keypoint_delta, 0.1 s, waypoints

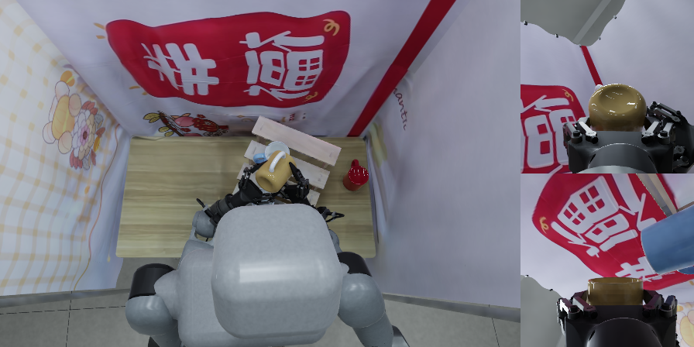R 61 943 317, -47 -54 70, -62 77 18, 87. L 46 934 291, 72 -55 42, 66 37 -65, 84. Camera 1331, 0 96 30, 100 0 0

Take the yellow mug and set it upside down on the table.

R502502497501498500497506503 L498495495490496511510506491
